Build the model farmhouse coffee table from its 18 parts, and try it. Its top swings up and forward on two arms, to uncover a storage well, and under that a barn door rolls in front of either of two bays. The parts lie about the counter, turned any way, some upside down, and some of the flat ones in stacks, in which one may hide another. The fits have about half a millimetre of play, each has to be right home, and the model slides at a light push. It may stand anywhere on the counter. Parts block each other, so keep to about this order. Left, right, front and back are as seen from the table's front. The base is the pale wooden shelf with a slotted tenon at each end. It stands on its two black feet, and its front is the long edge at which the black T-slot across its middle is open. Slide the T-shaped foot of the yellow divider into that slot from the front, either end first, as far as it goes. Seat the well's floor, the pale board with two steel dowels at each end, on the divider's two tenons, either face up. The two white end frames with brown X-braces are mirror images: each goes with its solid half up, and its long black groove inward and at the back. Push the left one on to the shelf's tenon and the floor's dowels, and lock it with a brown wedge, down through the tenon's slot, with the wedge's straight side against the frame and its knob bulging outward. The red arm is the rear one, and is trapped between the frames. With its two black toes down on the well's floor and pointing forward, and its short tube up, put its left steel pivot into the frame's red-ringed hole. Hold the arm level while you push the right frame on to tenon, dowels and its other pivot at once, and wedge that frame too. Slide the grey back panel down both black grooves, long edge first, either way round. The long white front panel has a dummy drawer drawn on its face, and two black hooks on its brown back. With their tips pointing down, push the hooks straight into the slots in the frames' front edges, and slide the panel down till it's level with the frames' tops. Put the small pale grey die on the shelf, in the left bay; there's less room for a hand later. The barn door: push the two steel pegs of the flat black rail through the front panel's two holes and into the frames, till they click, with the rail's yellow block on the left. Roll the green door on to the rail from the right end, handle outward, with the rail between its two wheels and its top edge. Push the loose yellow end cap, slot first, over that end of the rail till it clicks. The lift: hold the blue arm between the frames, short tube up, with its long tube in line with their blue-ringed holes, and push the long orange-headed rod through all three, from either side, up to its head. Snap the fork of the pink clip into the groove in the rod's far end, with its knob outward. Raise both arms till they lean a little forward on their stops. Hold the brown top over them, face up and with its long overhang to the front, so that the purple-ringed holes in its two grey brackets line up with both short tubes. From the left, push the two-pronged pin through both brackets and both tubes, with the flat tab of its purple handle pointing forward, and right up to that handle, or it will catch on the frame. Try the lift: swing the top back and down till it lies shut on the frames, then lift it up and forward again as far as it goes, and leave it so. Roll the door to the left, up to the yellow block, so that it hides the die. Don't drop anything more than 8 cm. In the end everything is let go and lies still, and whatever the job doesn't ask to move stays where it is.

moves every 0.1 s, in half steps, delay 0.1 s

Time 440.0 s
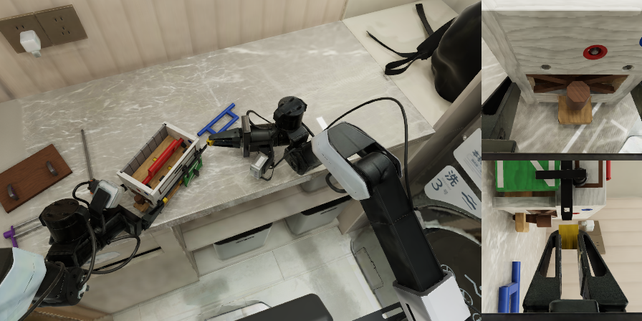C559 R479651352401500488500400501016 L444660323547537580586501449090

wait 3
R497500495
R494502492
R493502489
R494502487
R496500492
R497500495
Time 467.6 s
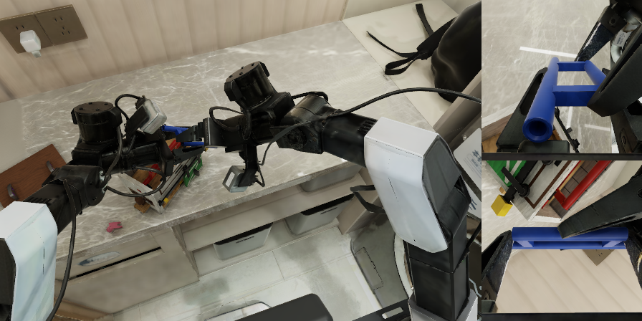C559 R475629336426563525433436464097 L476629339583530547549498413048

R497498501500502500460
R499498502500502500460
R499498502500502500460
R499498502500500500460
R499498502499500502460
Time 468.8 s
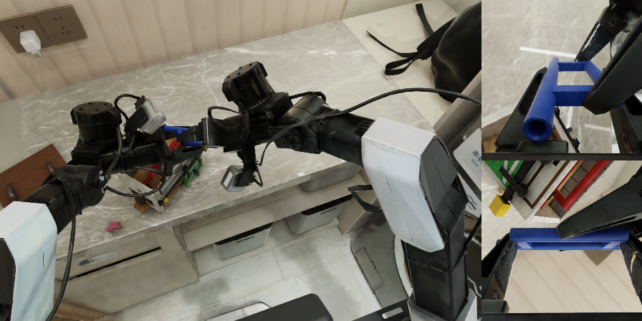C559 R475629337426563525433435464087 L475629339583530547549498413058

hold
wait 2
R496500499491512503490 L479492487
R491498497479524508490 L458484474
R487496496478526510490 L443476469500494500500
R485494495478526510490 L444472467500490500500
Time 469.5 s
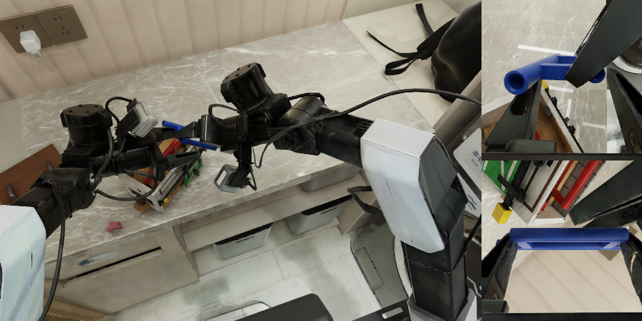C559 R474629337427562528432429482087 L469627335583530547550497414058

R485494493477526511490 L451470457497478501471
R485494493477526511490 L456468450495466503471
R484492492479526512490 L455472445495462503485
R484492492479524512490 L452482448497462503500
R483492494479524512490 L445500457495462503500
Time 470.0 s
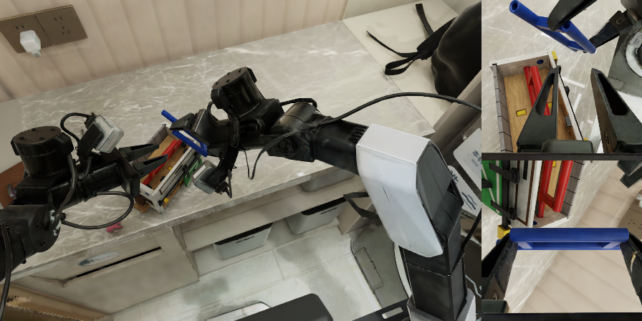C559 R470627335428561533441421515087 L457621324566534567572496431030

R483492494477526511490 L441510462493462502500
R484492492477524513490 L439520469493462502500
R484492491479524514490 L437528473493462502500
R485494493479524512490 L435536479493462502500
R484494492479524514490 L436538483495464503500
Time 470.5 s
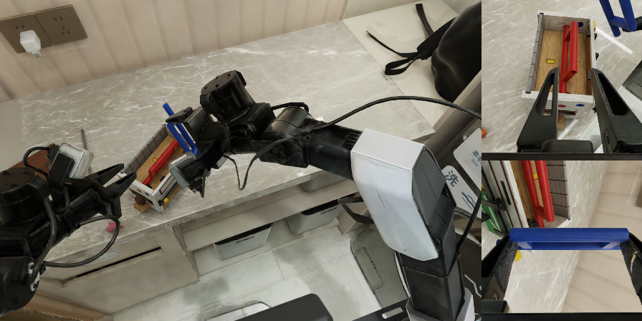C559 R467625334429559538458421545087 L442627318538540583592494460030

R489496496487514508490 L459526491497478501500
R489496496489512507490 L461532496496478501500
R489496496484518511490 L452542499494470500500
R490498492487514508490 L461540498494476500500
R489498494487514508490 L461546502493476502500
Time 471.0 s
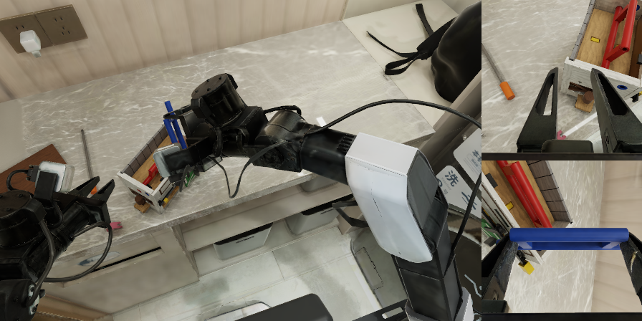C559 R465624334429558540473425561087 L431635316518543588598495483030

R489496496483520513490 L449552507493470502500
R491498495489514509490 L463544505494478500500
R489498494486514510490 L466548508494476500500
R489498494480520515490 L460554514495468503500
R491498495489514509490 L473546510495478503500
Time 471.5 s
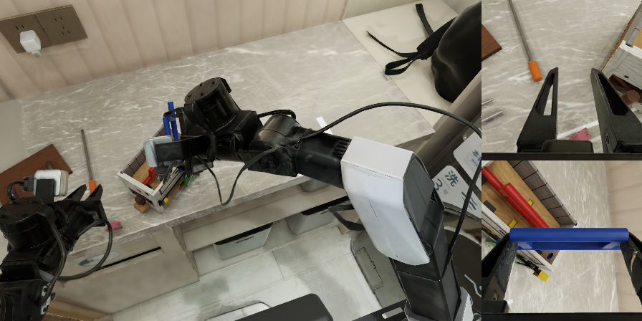C559 R463623333430556543493434575087 L419644319493546589600497509030

R491500495489514509490 L478550516494478500500
R491502495481520513490 L470550526494470500500
R493502496488512511490 L480536521496480501500
R493500496491510510490 L489540522496484501500
R495502496486514510490 L488536523496480501500
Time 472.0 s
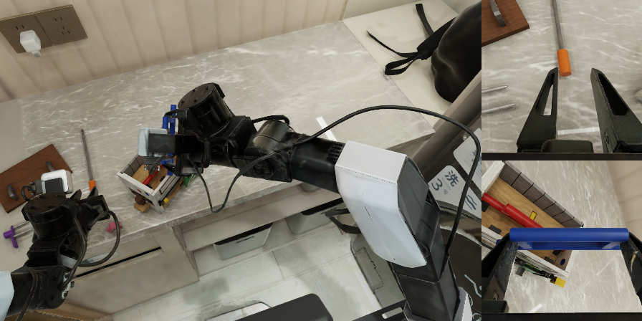C559 R461624333430555546510444582087 L412655322475551582596499530030

R493498496489512509490 L492532525497480501500
R495500496494508506490 L494530517496486501500
R494500498488514511490 L501518511
R494502498480522517490 L503506505
R493502496479522520490 L503500503
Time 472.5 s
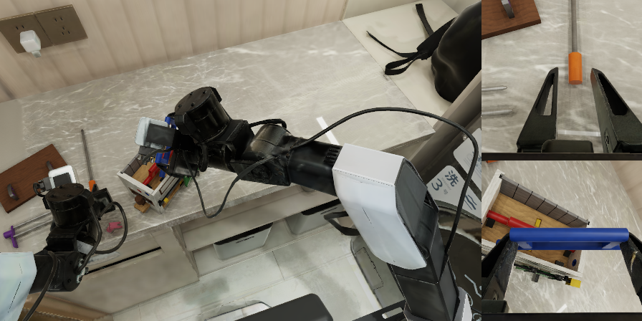C559 R460623333431553549528457586087 L410660326466552578592501539030

R494504494479522520490
R497508495479522518490
R497506497481522519490
R501510498488512511490
R501510498496504505490
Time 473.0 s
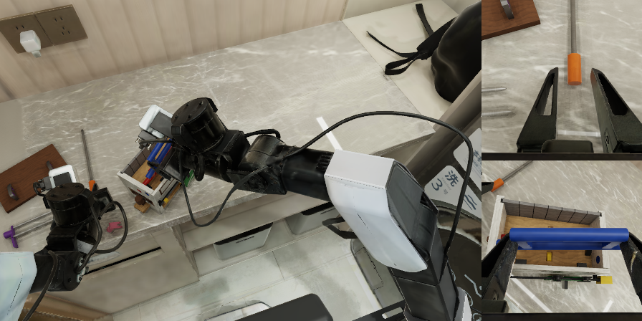C559 R459626332432551552549478585087 L411660326466552579592500539030

R502512501
R502512501
R504512501
R501508503499502502490
hold
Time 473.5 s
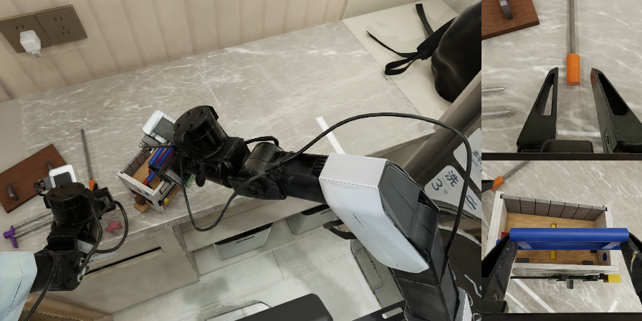C559 R459629332432551553550479584087 L411660326466552579592500539030

hold
hold
hold
L497514508
L492526516
L490534518
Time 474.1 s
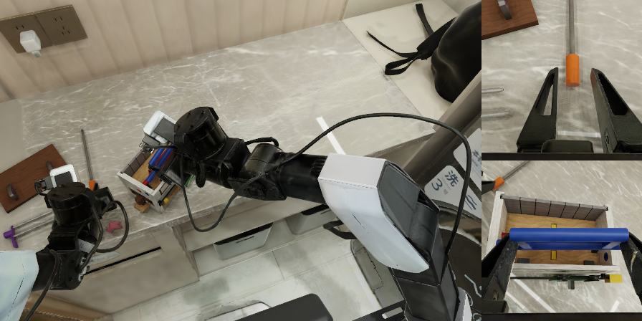C559 R459629332432551553550480584087 L411662327467552579592500539030

L490534518
L489526513
L491518510
L492508506
L493502502
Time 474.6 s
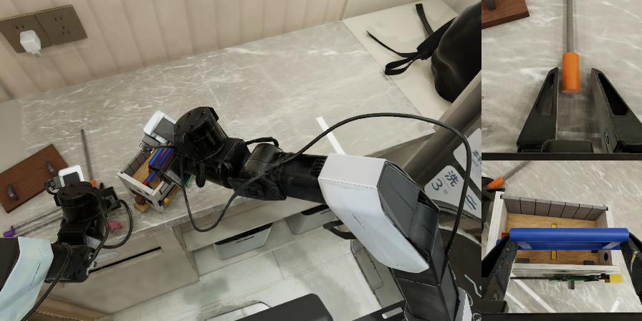C559 R459629332432551553550480584087 L410667330467552579592500539030

L494500500502500501470
L494500500502500501470
L494500498500500500485
L494500498499500502487
L494500498499500502487
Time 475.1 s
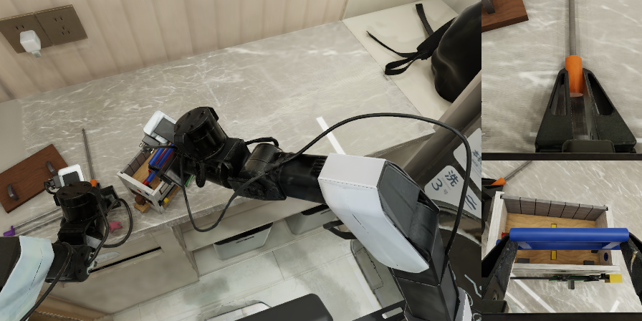C559 R459629332432551553550480584087 L410667331467551579592499539014

L494500498500500500487
L494492498
L494482498
L495468496
L497456497
L497442503
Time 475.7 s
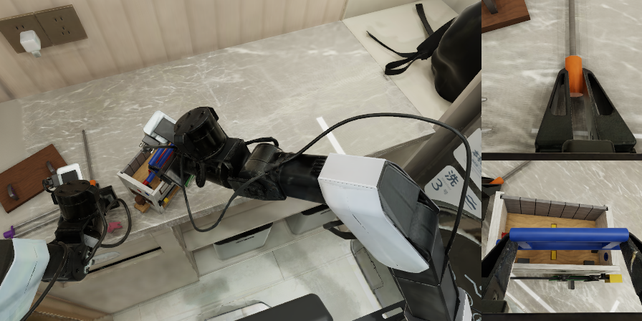C559 R459629332432551553550480584087 L410664330467554578592500538014

L496438505
L497458503
L497478501
L496492501
L496496501
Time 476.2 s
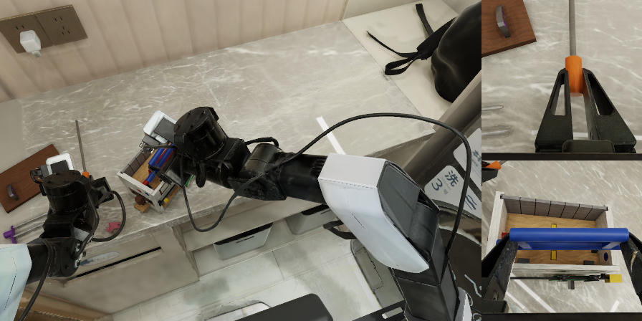C559 R459629332432551553550480584087 L410657330467553579592500539014

L496496501
L497496501
L497496501
L496496501
L496496501
L497496501
L497496501
L496496501
L496496501
L499492472502514501490
L504490442504530501490
L496490448501520503490
L495490446501514503490
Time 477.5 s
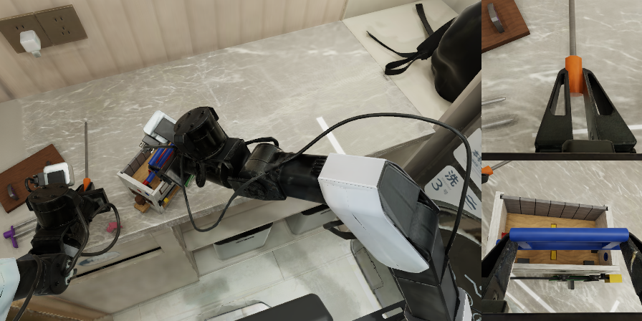C559 R459629332432551553550480584087 L411656323478552583597500526014

L504486438502520501490
L500486422500522500490
L497486453502512501490
L497488451502510501490
L504486438504516501490
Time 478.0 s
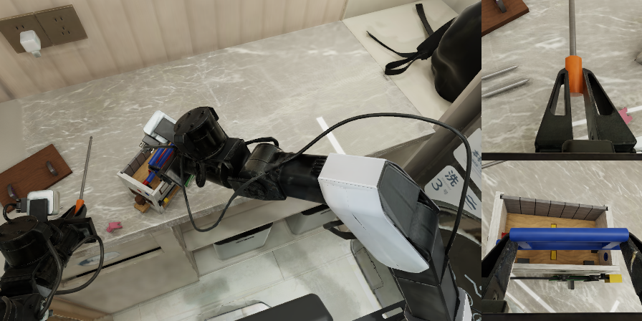C559 R459629332432551553550480584087 L413653311493551586600499509014

L502490423500518500490
L499488453502510501490
L497488451501508503490
L504488438501516503490
L504488423502518501490
